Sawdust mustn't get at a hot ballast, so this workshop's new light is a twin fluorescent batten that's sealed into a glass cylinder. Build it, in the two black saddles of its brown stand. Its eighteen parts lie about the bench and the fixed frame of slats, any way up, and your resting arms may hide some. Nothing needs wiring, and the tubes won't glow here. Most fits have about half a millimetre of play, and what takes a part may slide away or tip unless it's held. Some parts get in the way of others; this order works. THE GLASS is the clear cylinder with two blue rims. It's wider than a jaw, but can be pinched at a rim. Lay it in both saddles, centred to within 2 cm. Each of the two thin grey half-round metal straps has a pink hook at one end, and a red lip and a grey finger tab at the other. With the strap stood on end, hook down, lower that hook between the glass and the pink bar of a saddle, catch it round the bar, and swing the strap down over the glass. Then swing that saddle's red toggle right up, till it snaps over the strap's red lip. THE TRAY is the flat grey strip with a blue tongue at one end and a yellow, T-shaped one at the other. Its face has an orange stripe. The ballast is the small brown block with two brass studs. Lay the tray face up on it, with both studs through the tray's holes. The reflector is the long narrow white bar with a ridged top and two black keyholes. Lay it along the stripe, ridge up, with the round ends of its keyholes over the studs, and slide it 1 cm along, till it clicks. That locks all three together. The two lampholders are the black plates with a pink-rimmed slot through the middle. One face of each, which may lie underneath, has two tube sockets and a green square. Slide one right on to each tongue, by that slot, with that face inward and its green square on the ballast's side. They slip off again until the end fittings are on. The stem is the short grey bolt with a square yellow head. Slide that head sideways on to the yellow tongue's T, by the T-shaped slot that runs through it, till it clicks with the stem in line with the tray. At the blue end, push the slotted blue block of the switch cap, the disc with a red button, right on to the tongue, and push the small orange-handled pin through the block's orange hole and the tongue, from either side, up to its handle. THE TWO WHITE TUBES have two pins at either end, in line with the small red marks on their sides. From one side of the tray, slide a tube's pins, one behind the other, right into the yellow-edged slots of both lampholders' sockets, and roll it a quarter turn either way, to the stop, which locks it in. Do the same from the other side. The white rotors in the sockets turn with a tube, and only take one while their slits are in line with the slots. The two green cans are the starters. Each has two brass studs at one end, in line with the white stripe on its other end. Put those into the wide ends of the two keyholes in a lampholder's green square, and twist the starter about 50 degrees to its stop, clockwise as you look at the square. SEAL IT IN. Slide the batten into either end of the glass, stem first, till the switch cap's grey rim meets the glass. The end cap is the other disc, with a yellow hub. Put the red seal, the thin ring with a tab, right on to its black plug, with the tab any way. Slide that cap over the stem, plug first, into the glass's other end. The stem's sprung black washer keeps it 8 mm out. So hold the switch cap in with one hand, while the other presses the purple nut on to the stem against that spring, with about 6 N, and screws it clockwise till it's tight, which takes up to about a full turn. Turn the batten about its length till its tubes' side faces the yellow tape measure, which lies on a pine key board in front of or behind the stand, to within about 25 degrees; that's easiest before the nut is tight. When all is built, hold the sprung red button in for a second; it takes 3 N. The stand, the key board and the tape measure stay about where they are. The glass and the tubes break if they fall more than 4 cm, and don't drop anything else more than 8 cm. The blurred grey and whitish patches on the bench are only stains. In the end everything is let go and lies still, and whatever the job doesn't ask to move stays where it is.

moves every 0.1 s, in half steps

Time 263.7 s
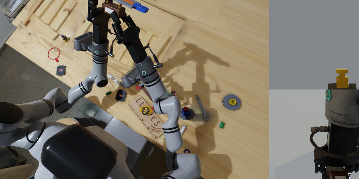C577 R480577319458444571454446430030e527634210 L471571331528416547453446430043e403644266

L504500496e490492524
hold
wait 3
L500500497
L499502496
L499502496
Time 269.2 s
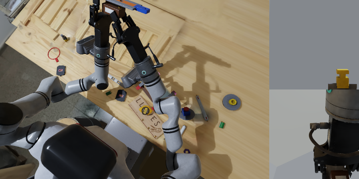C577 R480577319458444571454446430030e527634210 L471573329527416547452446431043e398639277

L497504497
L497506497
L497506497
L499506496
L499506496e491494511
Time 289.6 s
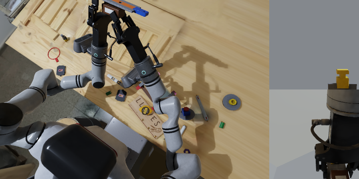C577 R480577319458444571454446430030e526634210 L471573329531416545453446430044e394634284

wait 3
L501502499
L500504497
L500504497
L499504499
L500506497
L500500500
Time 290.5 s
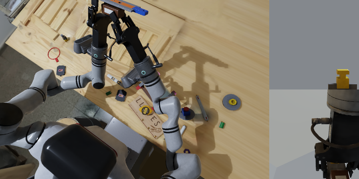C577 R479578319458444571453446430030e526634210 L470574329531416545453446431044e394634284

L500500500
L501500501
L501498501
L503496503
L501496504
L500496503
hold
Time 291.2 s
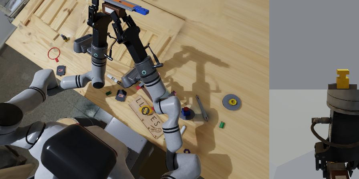C577 R480577319458444571454446430030e526634210 L471573329531416545453445431044e394634284

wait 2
L500500500
R497502500
R497502500 L501500499
L503500497
L504500499
L504500499
L504502499
hold
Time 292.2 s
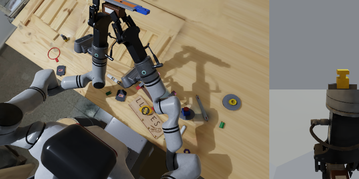C577 R480577319458444571454446430030e526634210 L471573329531416545453445431044e394634284

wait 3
L500500497
L499500496
hold
L497502497
L497504497
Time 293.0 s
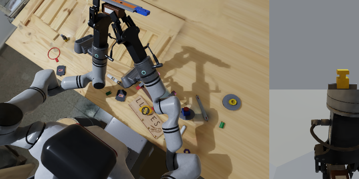C577 R479577319458444571454446430030e527634210 L471574328531416545453445431044e394634284

L499504499
L500500500
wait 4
R504498499
R506498497
R506498497
R506498497
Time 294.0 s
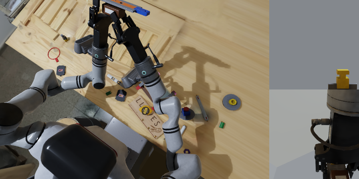C577 R480578319458444571453446430030e527634210 L471574328531416545453445431044e394634284

R504498496
R504498499
R504498499
R503498497
R503498497e514492500
R503498497e514492500
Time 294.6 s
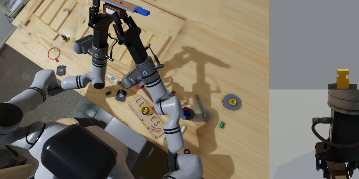C577 R481578319458444571453446430030e528634210 L471574328531416545453446431044e394634284

R503498497
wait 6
R499496499
R497496497
R497498497
hold
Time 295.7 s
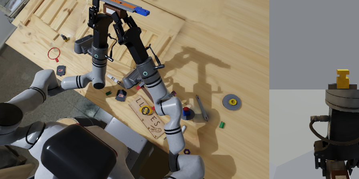C577 R481577318458443571454446430030e529633209 L471573328531416544453446431044e394634284

R497502500
R497502500
hold
hold
hold
hold
R500500500
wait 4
R499498501
R500498503
R500496503499498499490
R501496501
R501496501
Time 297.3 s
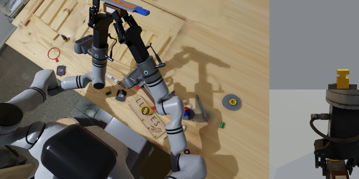C577 R481576319457445571453446430030e530632210 L471574328531416545453445431044e394634284

R501496501499498499490
R501494501
R501494501
R501496501
R501494501e513488504
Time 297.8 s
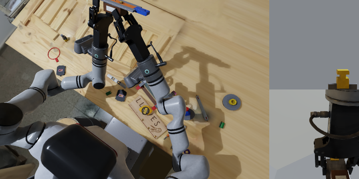C577 R481576319456446572454446430030e532631210 L471574328531416545453446431044e394634284

R501494501e513488504
R503494503
R501494501
R500500500
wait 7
L501498499
L501498499500500500514
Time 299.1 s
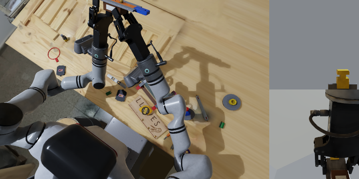C577 R481575320456445571454446430030e533629211 L471574328531416545453446430044e394634284

L500498500500500500511
L500498500500500500508
L499496499
L497496497
L497496497
L497496497
L499496499
L499496499
L497496497
L497496497
L499496499
L499496499
L497496497
L497494497
L497494497
L499496499
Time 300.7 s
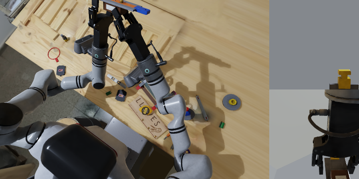C577 R481575319456445571454446430030e533629211 L471574328531416545454445431053e393634283

L499496499
L499496499
L497496497
L497496497
L499496499
L499496499
L497496497
L497496497
L499496499
L499496499
L497496497
L497496497
L497494497
L497494497
L492516486
L483540474
L463536488493504504478
L448520507487510510478
L438508525484512515486
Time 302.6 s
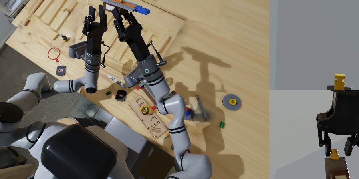C577 R481575319456445571454446430030e533629211 L465580326536420548452440436034e385634280

L436504532483512520500
L450500524487508515500e410458482
L452506522484510518500e408446475
L443512525479514521500
L438518528477514525500
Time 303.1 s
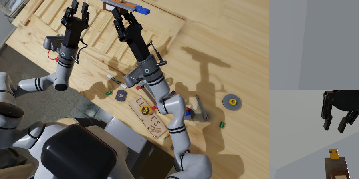C577 R481575319456445571454446430030e533629211 L450583334556439556457421456032e356616276

L446522519476514527500
L453526515476512527500
L457530511477512525500
L463536505476512524500
L467538501474512525500
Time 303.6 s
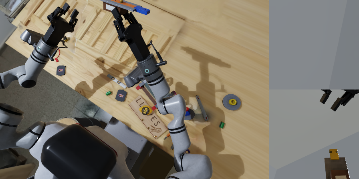C577 R481575319456445571454446430030e533629211 L439591338572464559470407480032e343587271

L475542497474512525500
L479546493476512527500
L482550490474512525500
L486552489474512525500e520426495
L489554486474510525500e523438495
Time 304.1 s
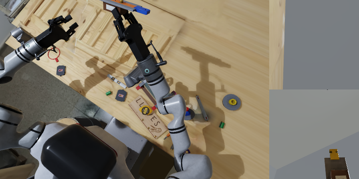C577 R481575319456445571454446430030e533629211 L432606337583500556492401512032e346562269

L490556484474510525500
L493558482474510525500
L496560482474510525500
L500558480474508525500
L500556480474508525500
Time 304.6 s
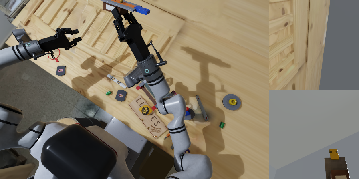C577 R481575319456445571454446430030e533629211 L430622333582532546515408538032e353550271

L503558475471508525500
L504558476476508527500
L510558473476508527500
L514558472474506525500
L520556469476506527500
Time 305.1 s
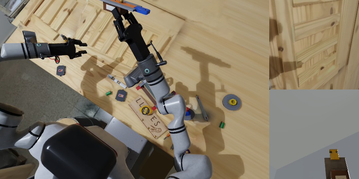C577 R481575319456445571454446430030e533629211 L430638327574559533533426558032e357546272

L523556466477508525500
L531552466480510525500
L536552465480508525500
L536524476493512513500
L541520476493514513500
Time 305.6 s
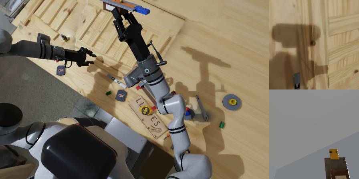C577 R481575319456445571454446430030e533629211 L434653319558580516547451574032e362548281

L534544466480502522500
L543524475493514515500
L548520475494514514500e539512543
L541540465483504520500e549524553
L539538462487512518500
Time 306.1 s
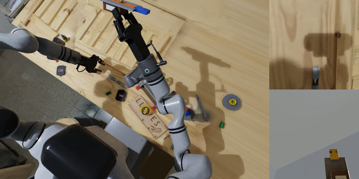C577 R481575319456445571454446430030e533629211 L442663312544590503553471580032e373551292

L540534464489510517500
L543536461486504520500
L544534459487506518500
L527520473493508510500
L520516478494506508500
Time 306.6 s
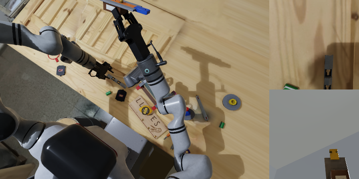C577 R481575319456445571454446430030e533629211 L451670305531595493557487581032e387557301

L521518479491500511500e530532521
L524516476493504510500e527538521
L514516480494504508500
L511514483496502507500
L513508487497502506500
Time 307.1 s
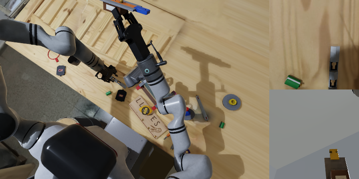C577 R481575319456445571454446430030e533629211 L455673301525596488557496582032e393563305

L509508489497502506500e506532511
L510506490497502506500e500538511
L503512489497502506500
L506510489496502504500
L506504492
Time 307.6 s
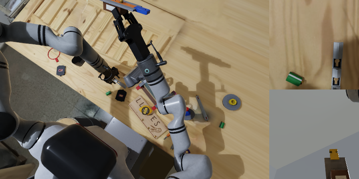C577 R481575319456445571454446430030e533629211 L457675299521597485558500582032e395568307

L504500493
L501500496e494514503
Le494514503
L497502497
hold
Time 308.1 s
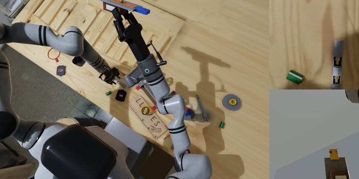C577 R481575319456445571454446430030e533629211 L458675299521597485558500582032e395571308

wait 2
L489518508
L480534517
L476538515
L486532508e483536503
L491528506e486536503
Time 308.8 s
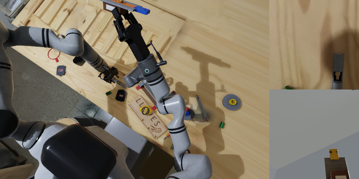C577 R481575319456445571454446430030e533629211 L455682302521597485558500581032e392576308

L492526500
L494518500
L500514500
L501514499
L503514497
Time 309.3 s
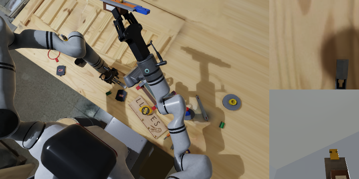C577 R481575319456445571454446430030e533629211 L454686302521597485558500581032e392580308

L503514497e496522501
L503512497e494522500
L499510496
L499504499
hold
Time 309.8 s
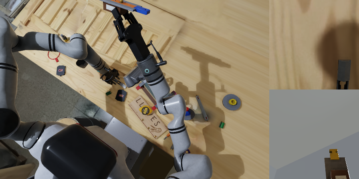C577 R481575319456445571454446430030e533629211 L455689302521597485558500581032e392583309

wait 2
L500502500
L500504500
L500504500
L500504500
L499506499
L499506499
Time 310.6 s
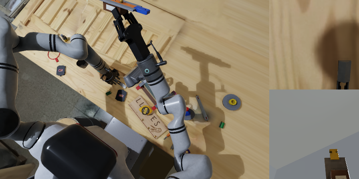C577 R481575319456445571454446430030e533629211 L455689302521597485558500581032e392584309

L500500500
hold
L500498500
hold
L499500499500500500490
L499500499501500499490
L499500501501500499472
L497500500500500500477
L499500501500500500484
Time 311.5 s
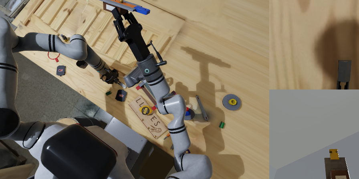C577 R481575319456445571454446430030e533629211 L455689302521597485558499581017e392583309

L499500501500500500484
L499500501500500500484
hold
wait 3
L499476501
L500452500
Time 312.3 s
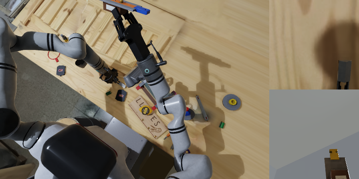C577 R481575319456445571454446430030e533629211 L454688302521597485558500581017e391582308

L501434499500498497490
L499428499500498494490
L496434501501498493490
L496434501501496493490
L496430499500496492490
